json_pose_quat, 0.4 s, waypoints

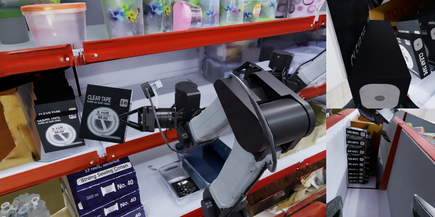R 331 20 465, 13 99 7, -15 -5 99, 70. L 290 444 452, 45 89 3, 81 -40 -42, 27. Camera -257 573 758, 81 -37 -45, -43 -90 -4
{"right": {"position": [0.331, 0.020, 0.465], "rotation": [0.100, -0.004, 0.682, 0.724], "gripper": 0.070}, "left": {"position": [0.290, 0.444, 0.452], "rotation": [0.499, -0.658, -0.226, -0.516], "gripper": 0.027}}

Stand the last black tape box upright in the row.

{"right": {"position": [0.325, -0.006, 0.454], "rotation": [0.092, 0.009, 0.689, 0.719]}, "left": {"position": [0.329, 0.526, 0.438], "rotation": [0.433, -0.586, -0.467, -0.502], "gripper": 0.021}}
